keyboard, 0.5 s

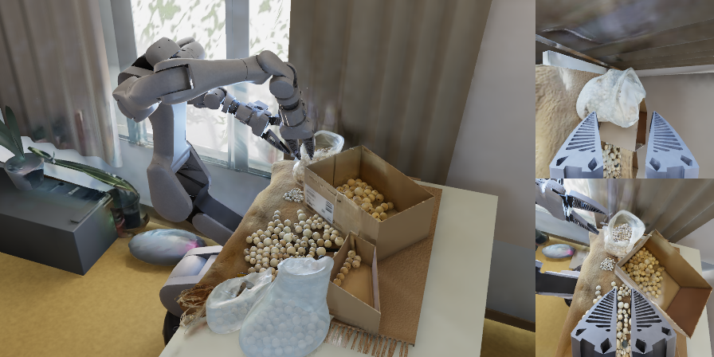R 121 954 1526, 23 93 29, 96 -18 -21, 30. L 99 1058 1807, 88 37 -30, 34 -93 -15, 119. Camera 1232, 0 56 83, 100 0 0

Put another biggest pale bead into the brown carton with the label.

R> d7 f156 s10 k4 q8 j1
